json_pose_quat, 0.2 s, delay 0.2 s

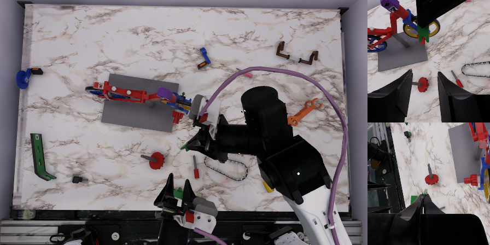R 300 -22 292, 5 87 -49, 91 -24 -34, 5. L 215 3 279, 90 -20 -38, -31 -92 -24, 33. Camera 301 0 853, 8 -1 -100, 0 -100 1
{"right": {"position": [0.300, -0.022, 0.292], "rotation": [0.412, -0.732, -0.456, -0.293], "gripper": 0.005}, "left": {"position": [0.215, 0.003, 0.279], "rotation": [0.010, -0.807, 0.197, -0.557], "gripper": 0.033}}

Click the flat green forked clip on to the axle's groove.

{"right": {"position": [0.372, -0.045, 0.275], "rotation": [0.333, -0.728, -0.473, -0.368], "gripper": 0.000}, "left": {"position": [0.233, 0.011, 0.262], "rotation": [0.035, -0.797, 0.192, -0.572]}}
